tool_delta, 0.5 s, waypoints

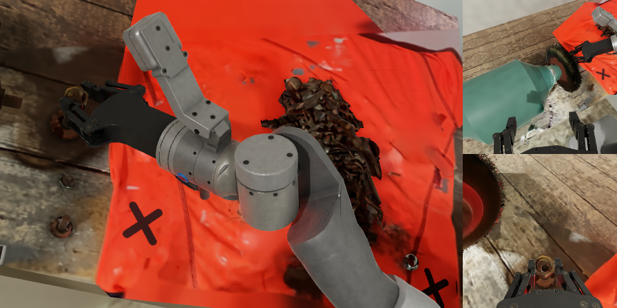R 80 643 380, -64 55 53, 63 0 77, 26. L -177 428 198, 39 58 71, 88 -2 -47, 72. Camera 727, 34 83 44, 92 -38 0

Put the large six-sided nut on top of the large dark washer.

R487501508500500500495
